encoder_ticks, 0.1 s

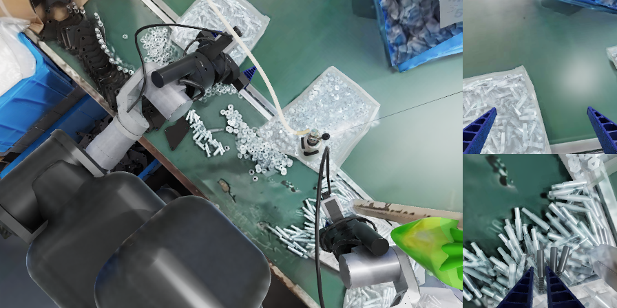R joints -35 -73 58 -117 -64 54 -106, 288 -228 51, 12 29 -95, 93 -36 1, 15. L joints 4 8 2 -120 13 54 96, 439 231 113, 81 -10 -58, -13 -99 -1, 103. Camera 184 7 1171, 5 6 -100, 69 -72 -1
1646,1214,2704,717,1322,2659,840,15,2093,2145,2066,684,2199,2657,3144,103

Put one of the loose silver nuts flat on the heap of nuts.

1646,1214,2704,717,1322,2659,840,23,2093,2145,2066,684,2199,2657,3144,103
